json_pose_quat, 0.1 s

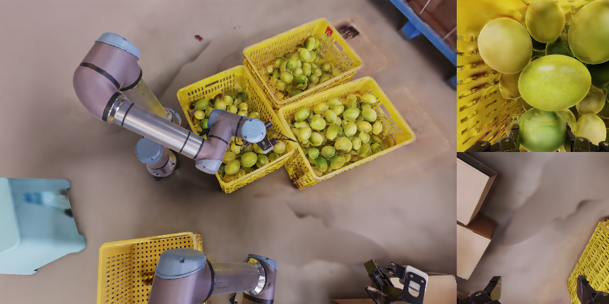R 376 -440 429, 48 2 -87, 0 100 2, 88. L 435 177 208, 36 20 -91, -93 7 -35, 52. Camera 89 -85 1158, 19 27 -95, 82 -57 0
{"right": {"position": [0.376, -0.440, 0.429], "rotation": [0.250, 0.004, 0.968, 0.011], "gripper": 0.088}, "left": {"position": [0.435, 0.177, 0.208], "rotation": [0.203, -0.680, 0.702, -0.053], "gripper": 0.052}}

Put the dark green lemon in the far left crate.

{"left": {"position": [0.445, 0.187, 0.271], "rotation": [0.201, -0.651, 0.730, -0.056], "gripper": 0.011}}
